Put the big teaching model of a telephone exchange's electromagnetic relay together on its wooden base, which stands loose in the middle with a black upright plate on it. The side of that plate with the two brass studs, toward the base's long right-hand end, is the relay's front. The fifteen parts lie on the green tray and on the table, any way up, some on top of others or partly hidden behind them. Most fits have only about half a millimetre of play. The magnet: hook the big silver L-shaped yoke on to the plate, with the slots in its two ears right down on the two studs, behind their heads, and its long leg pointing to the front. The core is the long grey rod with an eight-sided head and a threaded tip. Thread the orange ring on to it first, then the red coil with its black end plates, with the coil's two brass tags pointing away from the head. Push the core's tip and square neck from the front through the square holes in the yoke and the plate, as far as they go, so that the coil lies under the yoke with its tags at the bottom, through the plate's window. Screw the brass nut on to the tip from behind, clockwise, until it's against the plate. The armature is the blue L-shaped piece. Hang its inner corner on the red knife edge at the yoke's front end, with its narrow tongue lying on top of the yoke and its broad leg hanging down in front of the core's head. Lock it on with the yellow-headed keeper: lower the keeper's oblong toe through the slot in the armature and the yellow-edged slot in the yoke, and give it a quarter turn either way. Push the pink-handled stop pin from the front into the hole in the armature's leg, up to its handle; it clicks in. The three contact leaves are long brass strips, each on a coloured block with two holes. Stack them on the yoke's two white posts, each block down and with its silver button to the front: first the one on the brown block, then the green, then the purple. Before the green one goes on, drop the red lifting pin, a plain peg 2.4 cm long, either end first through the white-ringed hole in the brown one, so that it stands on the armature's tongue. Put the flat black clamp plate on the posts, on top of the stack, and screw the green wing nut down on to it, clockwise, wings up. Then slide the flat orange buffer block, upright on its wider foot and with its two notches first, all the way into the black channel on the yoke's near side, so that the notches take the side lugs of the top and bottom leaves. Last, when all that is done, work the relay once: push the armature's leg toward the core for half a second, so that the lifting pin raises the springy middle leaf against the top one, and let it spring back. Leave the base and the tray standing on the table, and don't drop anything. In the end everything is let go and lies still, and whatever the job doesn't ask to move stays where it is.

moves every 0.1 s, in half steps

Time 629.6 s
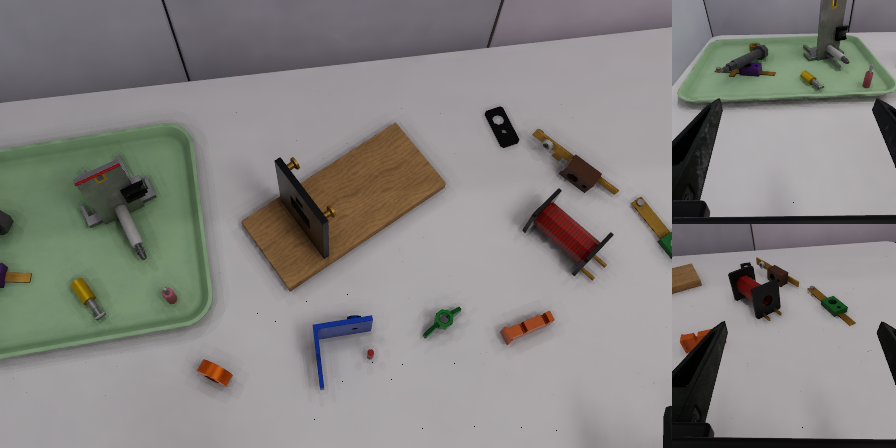C569 R597694278490499599599506510093 L431693257484499599599504516092

L511488510489508508460
L523474520477518517460
L524466528471522520464
L521470533469522518482
L525472538469524516493
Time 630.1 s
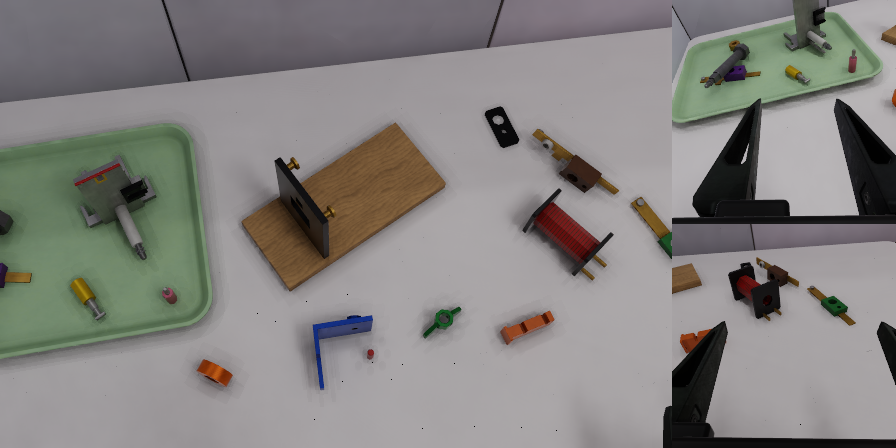C569 R597694278490499599599506510093 L436687262498515599598519499043

L522472540469524518500
L519474547469524516500
L523474552472530512500
L516480559472530510500
L492482568473518508500
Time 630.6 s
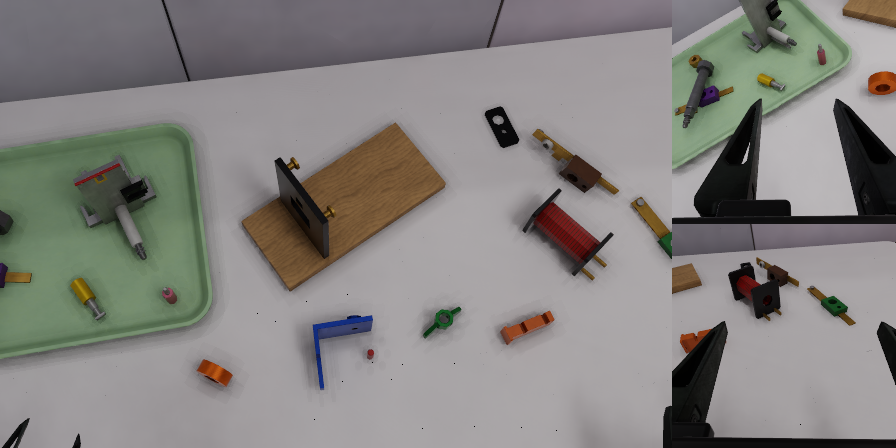C569 R597694278490499599599506510093 L441681272518537591591530471043

L505488574471530506500
L505492578473530504500
L500500583476530498500
L500504585478532497500
L493510562482520495500
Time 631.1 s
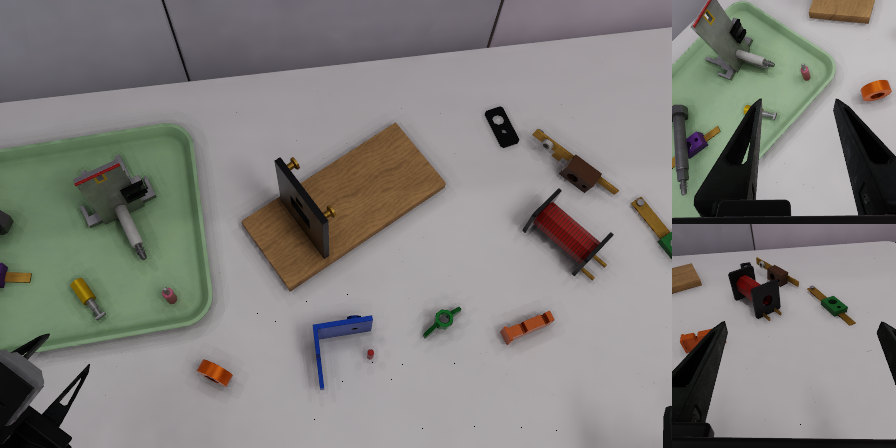C569 R597694278490499599599506510093 L443678289539552576578525443043

L491514561487518494500
L492514568489524492500
L490514569489522492500
L484526568489518490500
L482530570492520487500
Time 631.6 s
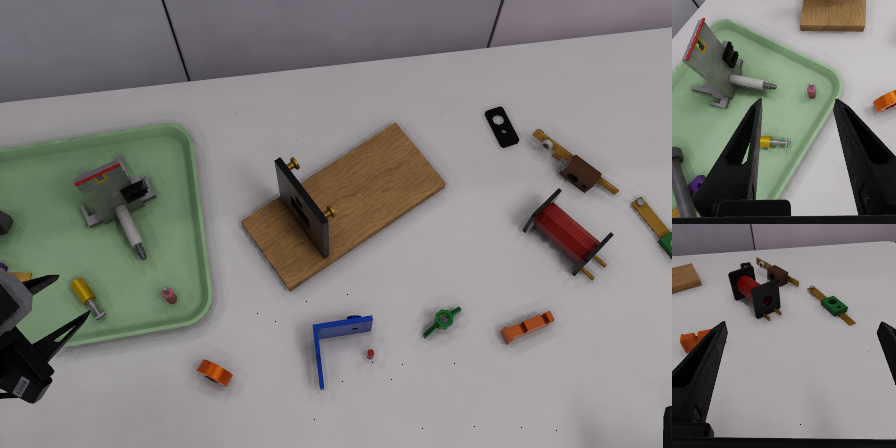C569 R597694278490499599599506510093 L442681302556553564567517427043

L479534574492522485500
L475542573492518485500
L473548571494516483500
L474550569497516481500
L479538547496510487500
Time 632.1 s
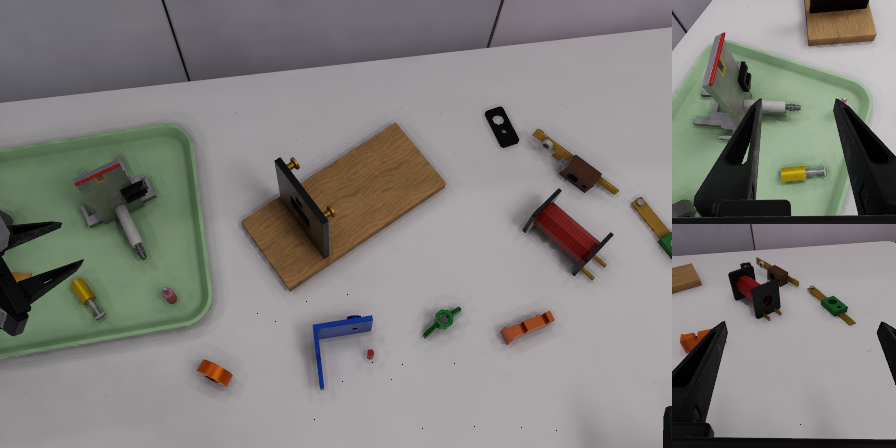C569 R597694278490499599599506510093 L437688317572546552555508417043

L477544543498506488500
L475542547503508482500
L470550552503510482500
L476546539498506486500
L481542532498504488500
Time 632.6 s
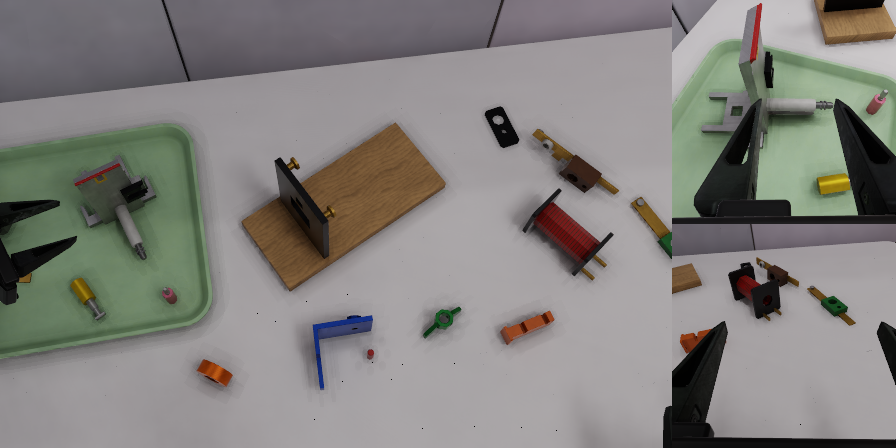C569 R597694278490499599599506510093 L433697327580537548550504413043

L482532528502504488500
L482530526501502490500
L485530522501500492500
L487522516501502492500
L490514513503502494500
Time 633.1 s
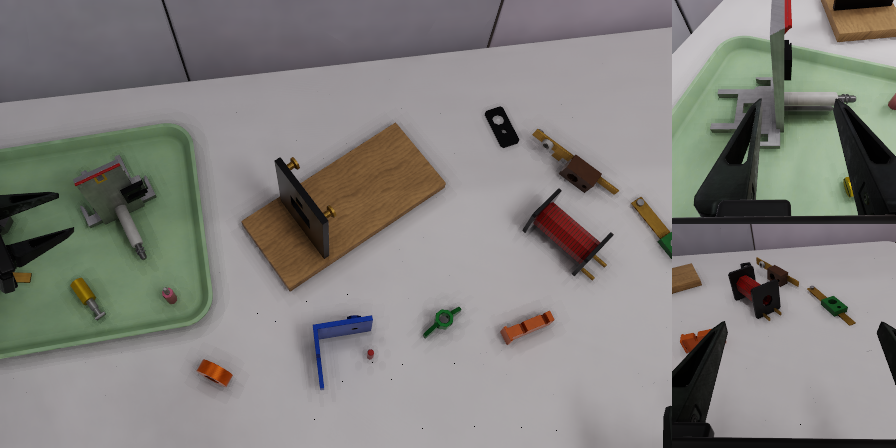C569 R597694278490499599599506510093 L430702331583530546548502412043

L490514513
L490512513503500494500
L490510513503502494500
L490512511503502496500
L493510509
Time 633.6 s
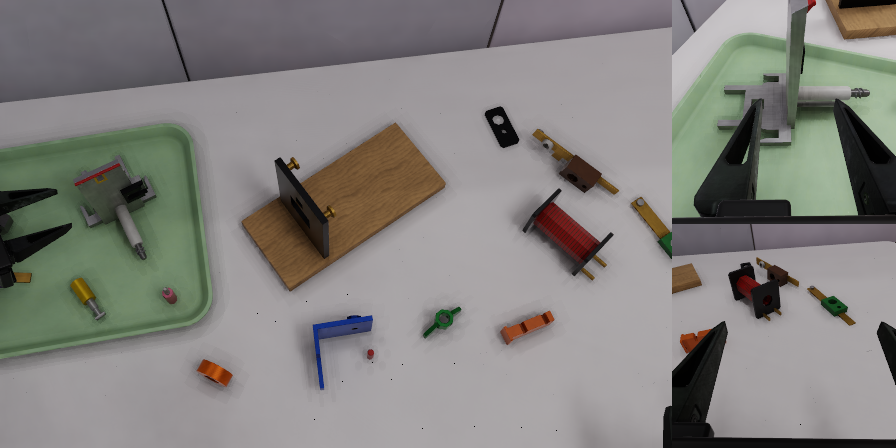C569 R597694278490499599599506510093 L428705333585527545547501412043

L495504503
L498498502
L498496502
L498496502
L498496502
L498496502
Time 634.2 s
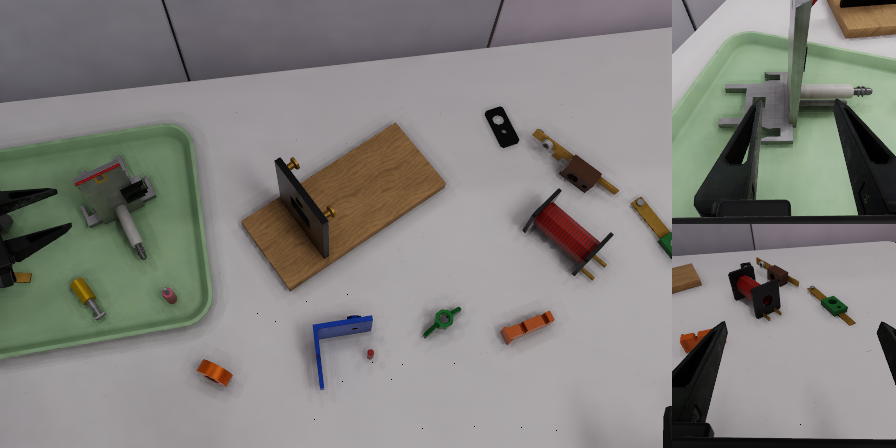C569 R597694278490499599599506510093 L428705334585527546547501412043

hold
hold
hold
hold
L519516507498500500487
L534528513498500500487
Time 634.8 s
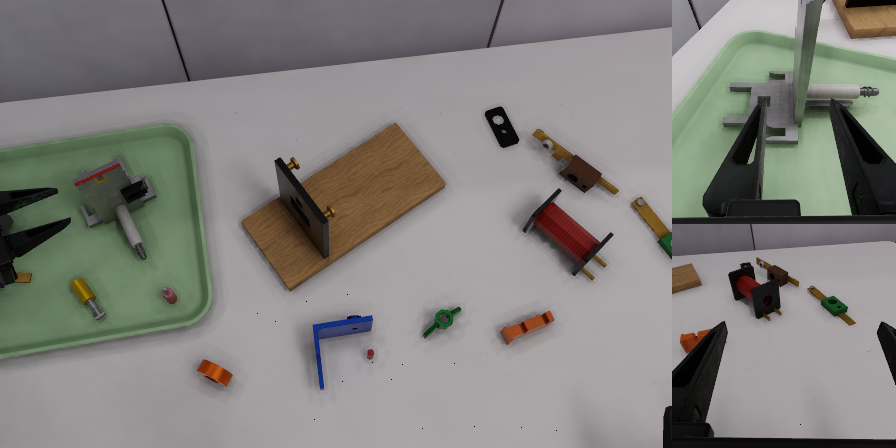C569 R597694278490499599599506510093 L429707335584526547548500412035

L543528510498502500493
L539516510
L531512509
L527510508
L523508505
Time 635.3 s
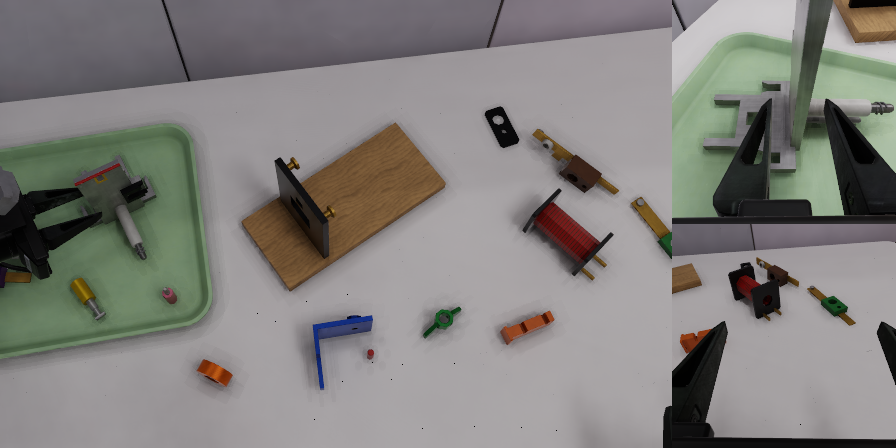C569 R597694278490499599599506510093 L436711338585526546548499412031

L519506505
L519504505
L519504505
L519504505
L516504504
